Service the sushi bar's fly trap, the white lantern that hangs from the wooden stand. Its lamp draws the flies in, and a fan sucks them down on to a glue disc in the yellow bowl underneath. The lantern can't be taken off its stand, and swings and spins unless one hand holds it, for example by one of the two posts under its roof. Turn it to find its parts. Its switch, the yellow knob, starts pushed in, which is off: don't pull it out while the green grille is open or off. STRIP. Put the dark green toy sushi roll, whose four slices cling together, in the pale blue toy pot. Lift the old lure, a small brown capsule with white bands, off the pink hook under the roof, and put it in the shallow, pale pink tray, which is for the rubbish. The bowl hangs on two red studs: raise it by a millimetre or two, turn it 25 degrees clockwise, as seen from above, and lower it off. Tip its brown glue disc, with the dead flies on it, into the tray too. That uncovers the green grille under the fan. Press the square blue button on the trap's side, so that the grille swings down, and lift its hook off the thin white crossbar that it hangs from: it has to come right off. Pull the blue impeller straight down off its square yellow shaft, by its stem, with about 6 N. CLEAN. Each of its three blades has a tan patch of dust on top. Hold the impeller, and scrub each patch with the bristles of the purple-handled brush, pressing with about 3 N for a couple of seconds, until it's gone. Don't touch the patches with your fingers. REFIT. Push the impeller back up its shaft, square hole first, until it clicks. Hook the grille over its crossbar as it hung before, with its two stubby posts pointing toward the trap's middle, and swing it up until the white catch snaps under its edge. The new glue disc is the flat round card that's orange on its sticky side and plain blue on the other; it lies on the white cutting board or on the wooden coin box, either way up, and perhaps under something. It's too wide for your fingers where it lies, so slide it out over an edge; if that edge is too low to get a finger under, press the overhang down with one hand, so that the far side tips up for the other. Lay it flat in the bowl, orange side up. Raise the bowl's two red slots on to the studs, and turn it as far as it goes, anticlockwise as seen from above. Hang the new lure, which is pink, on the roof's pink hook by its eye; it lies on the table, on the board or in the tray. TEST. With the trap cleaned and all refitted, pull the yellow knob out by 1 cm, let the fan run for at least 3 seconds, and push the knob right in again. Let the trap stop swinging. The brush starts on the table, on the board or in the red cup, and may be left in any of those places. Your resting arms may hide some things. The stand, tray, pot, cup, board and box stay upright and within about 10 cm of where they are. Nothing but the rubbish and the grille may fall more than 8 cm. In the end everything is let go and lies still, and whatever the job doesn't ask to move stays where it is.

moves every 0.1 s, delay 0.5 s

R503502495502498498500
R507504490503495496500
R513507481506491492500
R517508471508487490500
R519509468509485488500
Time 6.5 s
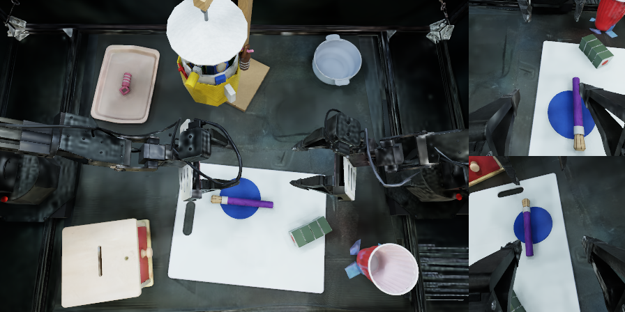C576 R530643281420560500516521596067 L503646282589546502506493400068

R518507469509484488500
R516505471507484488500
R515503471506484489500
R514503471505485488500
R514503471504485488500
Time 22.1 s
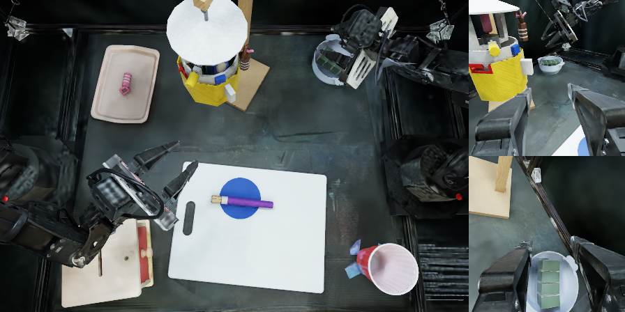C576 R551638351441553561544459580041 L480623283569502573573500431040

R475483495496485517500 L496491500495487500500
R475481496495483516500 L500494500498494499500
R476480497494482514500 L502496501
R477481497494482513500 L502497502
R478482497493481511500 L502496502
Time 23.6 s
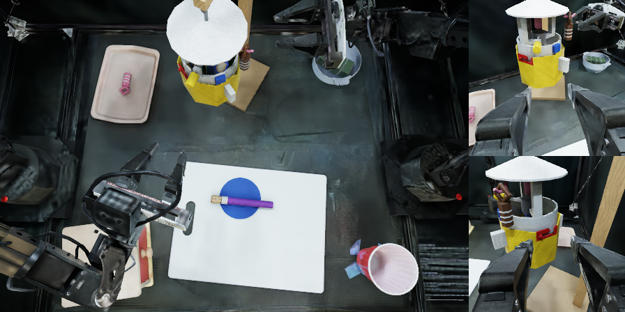C576 R519617340400503493492496600041 L475617283534512593594499466040

R487493498500494501500
R487494497500496501500
R487494496500497501500
R488494496500497500500
R488494497
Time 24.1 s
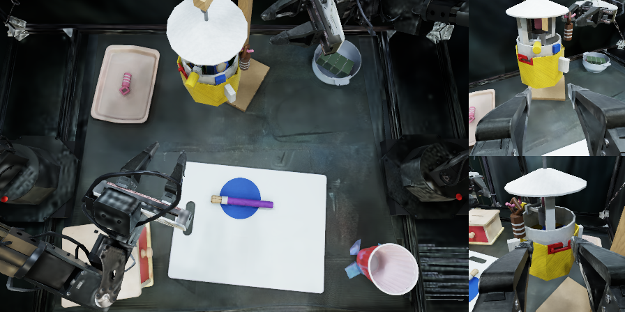C576 R515614339404502471471501596041 L475616283534512593594499466040

R488494497500497501500
R490495497
R493495498
R495494498
R496494499
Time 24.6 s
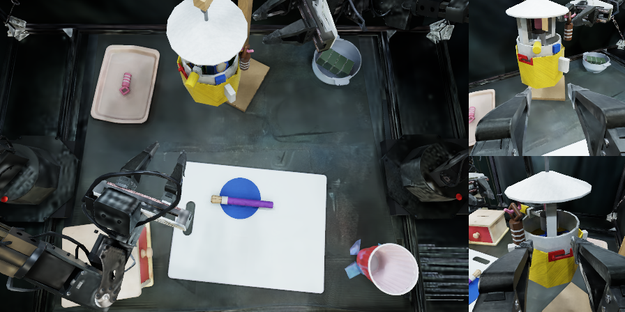C576 R511613338406502466466501594041 L475616283534512593594499466040

R496494499
R497495500
R498497501
R499498501
hold
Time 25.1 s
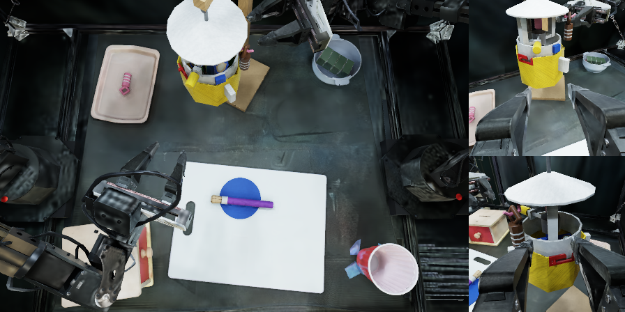C576 R509613337407502464464501593041 L475616283534512593594499466040

hold
hold
hold
R490502497
R479505493
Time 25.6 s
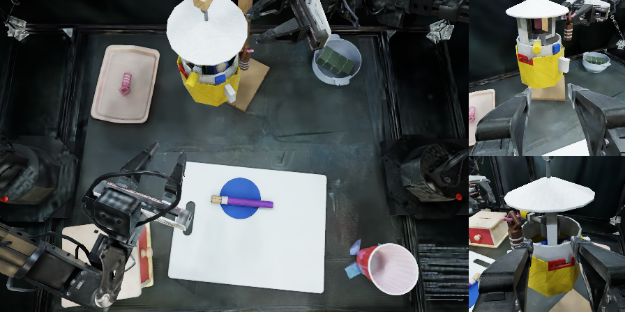C576 R508612337407501464464500593041 L475616283534512593594499466040

R476505492
R478503493
R485501496
R489501498
R494500499
R497500500
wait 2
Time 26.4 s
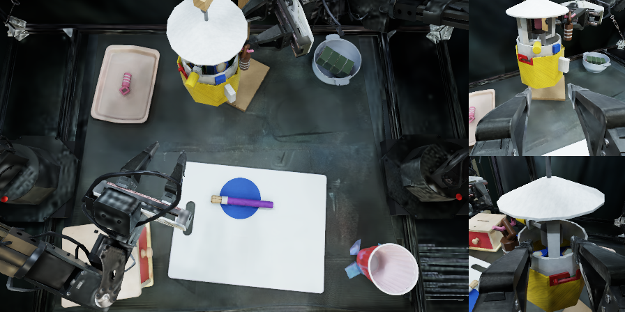C576 R500613334407501463463502593041 L475616283534512593594499466040

R500500501500500500460
R500500501500500500460
R500499501500500500474
R500500501500500500488
R500500500500500500488
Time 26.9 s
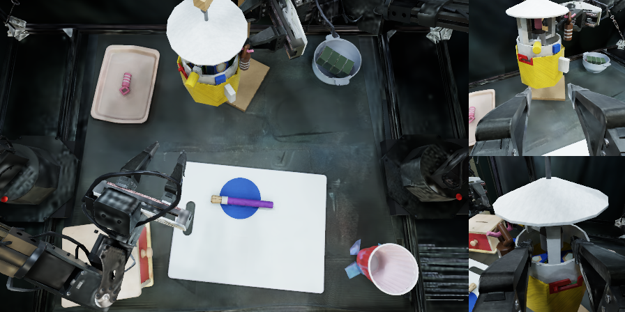C576 R498613333407501463463502593041 L475616283534512593594499466040

R500500500500500500488
R501500499500503500490
R501500498500507500490
R502500495500514499490
R503499493499519499490
R502500492498521499490
R502500491498522500490
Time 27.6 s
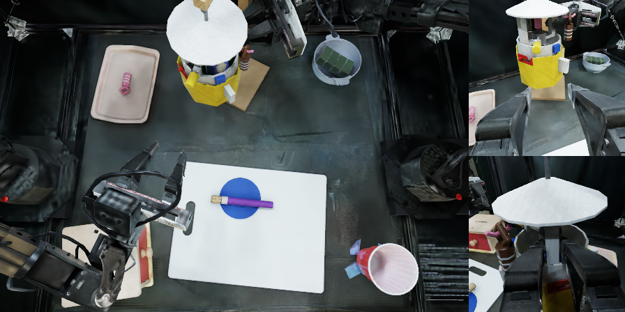C576 R498613334407501464464501593014 L475616283534512593594499466040

R502501490498522500490
R502501490498522500490
R502501490497521500490
R502502490497521500490
R501502490497520500490
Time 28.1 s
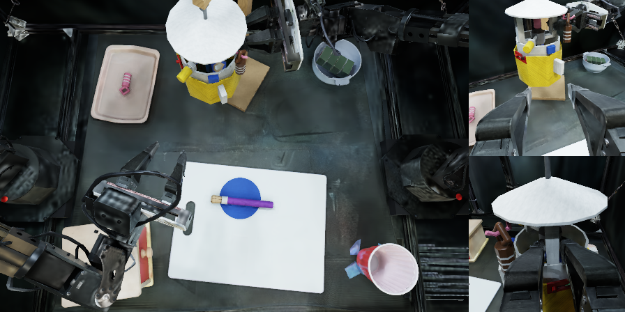C576 R498613333401502487487499599014 L475616283534512593594499466040

R501501490497520500490
R501501490497519500490
R501502491497519500490
R500501491497519501490
R500502491498520501490
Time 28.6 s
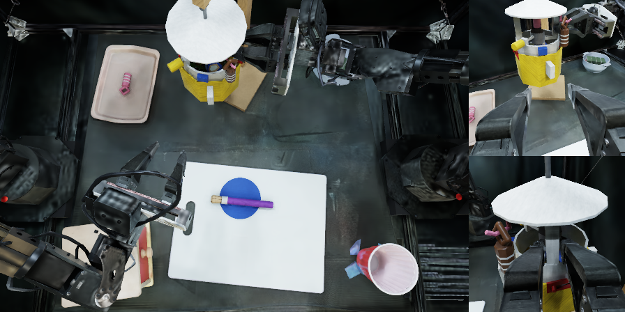C576 R498613330402501520520498598014 L475616283534512593594499466040

R497502493498521501490
R497501494498522501490
R496501494498522501490
R496501495499522501490
R495501496500522501490
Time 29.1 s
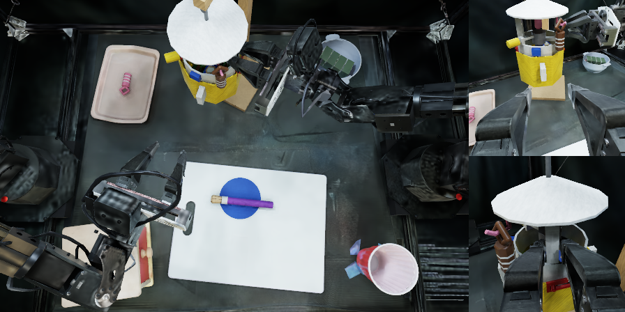C576 R498614327413502549549498587014 L475616283534512593594499466040

R495500496500522500490
R497499498500514500490
R498500500500506500490
R499499501501501500528
R500499501502500500528
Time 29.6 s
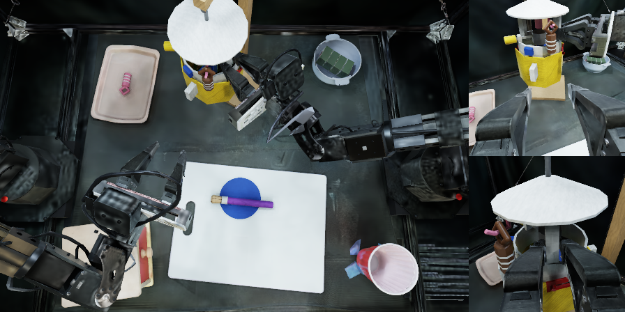C576 R496614324434502575575499567014 L475616283534512593594499466040

R500499502502500500521
R500498501
hold
hold
hold
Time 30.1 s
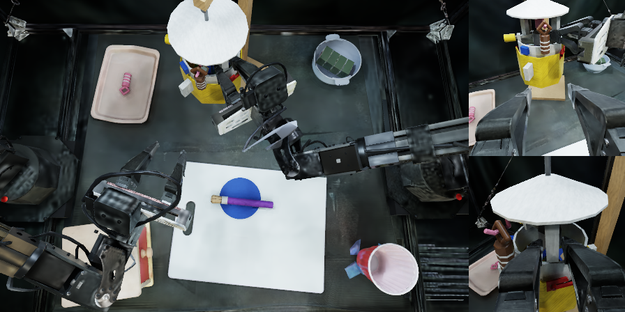C576 R495614324446503584584500554028 L475616283534512593594499466040

hold
hold
hold
hold
hold
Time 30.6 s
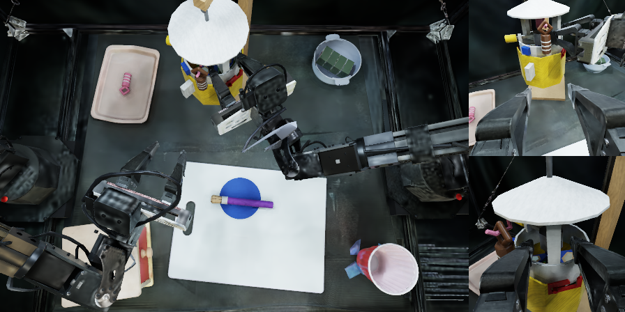C576 R495613323446502584584499554040 L475616283534512593594499466040

hold
R504501495 L506498512500497500500
R507501489 L512496523500493499500
R514500478 L516496531501491500500
R518497466 L517496532501491500500
R514496472 L512498520501495500500
R516496478499498501500 L511499523501496500500
R522497483499498501500 L513500529501497500500
R524497482499497501500 L513500535501496500500
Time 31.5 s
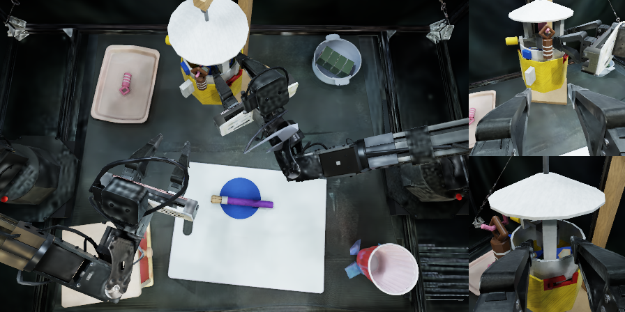C576 R497615323447502585585498553040 L477615288529512595596498471040

R529497483500495501500 L509499524
R533498487500494501500 L505500509
R533498490500494501500 L503500499
R521498492499496501500 L502500498
R517499493499496501500 L502500497
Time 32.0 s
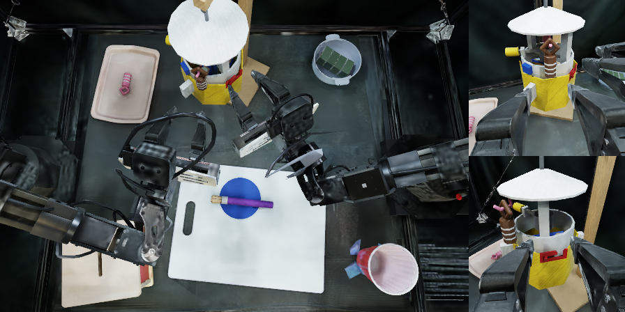C576 R505614313445502584584498555040 L482615300521511597598498480040

R517501494500496500500 L502500498
R516501494500496500500 L501500498
R513501493500496500500 L501500498
R511501494500497500500
R509502495
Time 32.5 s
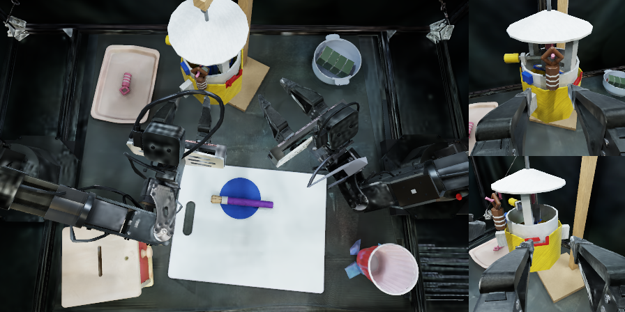C576 R517613309440502580580499560040 L484615305518510598598498482040

R508502495500497500500
R508502495
R507501495
R505502495
R503502496
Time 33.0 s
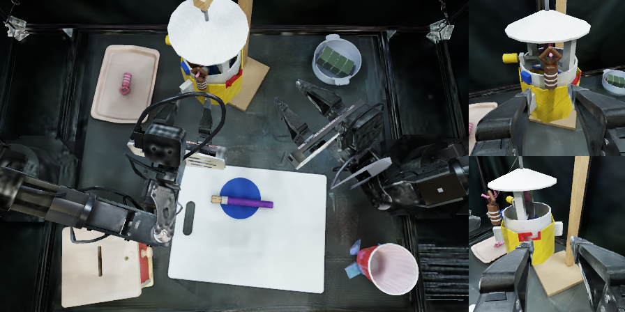C576 R523613308437501578578499563040 L484615305519510598598498481040

R501502497
R500503497
R500503497
R500503497
R500503498
